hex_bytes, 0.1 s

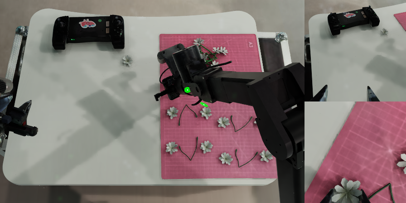R 77 830 443, -21 86 47, 89 -3 45, 27. L -276 637 294, 25 54 81, 96 0 -29, 42. Camera 845, 1 91 42, 100 -1 0

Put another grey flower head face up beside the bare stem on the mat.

7FF8037FF7FC7F68079A180080080080080080089C
